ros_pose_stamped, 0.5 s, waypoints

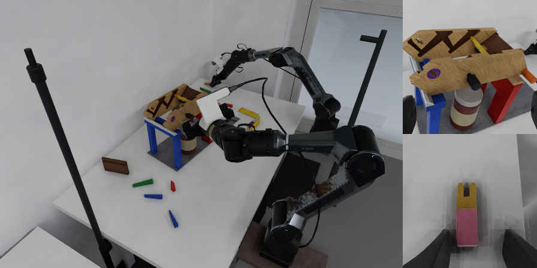R 589 -448 16, 58 1 -81, 0 -100 -1, 39. L 309 201 294, 75 -59 -29, -55 -81 21, 88. Camera -27 787 775, 38 -68 -63, -87 -49 0
right_pose: {position: {x: 0.5893, y: -0.4482, z: 0.0156}, orientation: {x: -0.952, y: 0.003, z: -0.307, w: 0.006}}
right_gripper: {position: 0.0393}
left_pose: {position: {x: 0.3093, y: 0.2005, z: 0.2942}, orientation: {x: 0.784, y: -0.177, z: 0.537, w: 0.256}}
left_gripper: {position: 0.0876}

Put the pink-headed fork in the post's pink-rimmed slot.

right_pose: {position: {x: 0.5952, y: -0.4421, z: 0.0176}, orientation: {x: -0.950, y: -0.003, z: -0.312, w: 0.006}}
right_gripper: {position: 0.0382}
